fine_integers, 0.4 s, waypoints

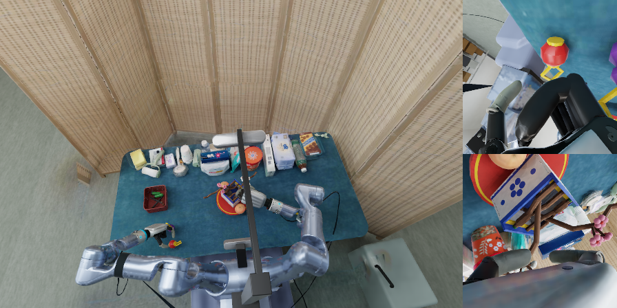R 379 -48 213, 65 37 -66, -7 90 43, 19, tips -8 94 115, -23 119 144, -32 80 99, -43 85 79, -59 88 69. L 200 335 75, -51 -68 -53, 86 -33 -39, 51, tips 16 87 128, 33 135 145, 27 81 76, 46 85 70, 60 86 57. Camera -117 35 1324, 54 -3 -84, -8 -100 -2
37856,-4820,21333,1178,23626,5714,1921,-786,9435,11478,-2276,11854,14369,-3182,7970,9936,-4301,8484,7860,-5933,8795,6854,20038,33538,7520,19660,16717,-13884,5116,1588,8700,12761,3303,13506,14495,2725,8098,7577,4570,8532,7003,6030,8576,5737

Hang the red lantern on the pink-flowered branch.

37852,-4812,21331,1187,23626,5721,2589,-770,9465,11409,-2278,11774,14346,-3182,7969,9936,-4302,8483,7861,-5936,8794,6860,19993,33384,2615,19543,16698,-14157,5754,1580,8728,12731,3309,13461,14492,2724,8098,7577,4570,8532,7002,6034,8574,5742
